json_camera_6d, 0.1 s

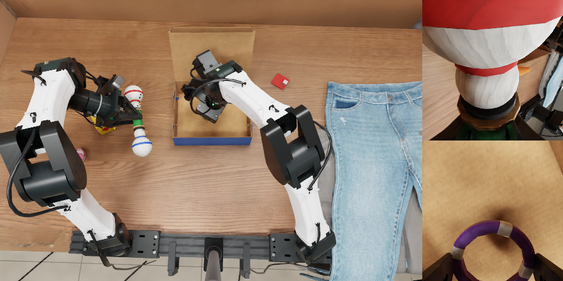R -3 -93 944, -16 22 96, 49 -83 27, 55. L -201 -59 828, 72 25 65, 69 -35 -63, 24. Camera 910, 0 -33 -94
{"right": {"position": [-0.003, -0.093, 0.944], "rotation": [-0.855, -0.519, -0.018, 0.495, -0.825, 0.273], "gripper": 0.055}, "left": {"position": [-0.201, -0.059, 0.828], "rotation": [-0.073, -0.902, 0.425, 0.693, -0.352, -0.629], "gripper": 0.024}}

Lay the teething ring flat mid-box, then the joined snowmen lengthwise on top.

{"right": {"position": [0.002, -0.076, 0.966], "rotation": [-0.859, -0.512, 0.017, 0.493, -0.817, 0.300], "gripper": 0.044}, "left": {"position": [-0.201, -0.059, 0.827], "rotation": [-0.073, -0.902, 0.425, 0.693, -0.352, -0.629], "gripper": 0.012}}
